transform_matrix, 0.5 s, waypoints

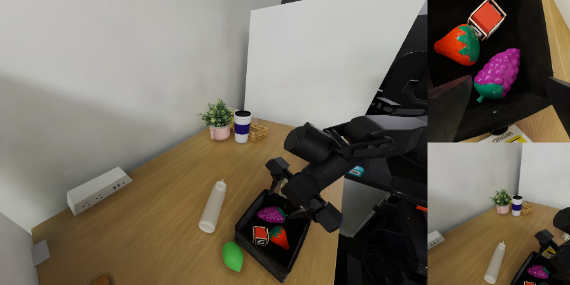R 513 238 292, 39 22 -89, 90 -31 32, 66. Camera 491 538 652, 54 -66 -53, -79 -61 -4
matrix: 0.202 0.896 0.395 0.513 0.926 -0.306 0.219 0.238 0.317 0.321 -0.892 0.292; gripper: 0.066

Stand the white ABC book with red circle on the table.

matrix: 0.190 0.884 0.427 0.497 0.921 -0.311 0.233 0.231 0.339 0.349 -0.874 0.359; gripper: 0.067
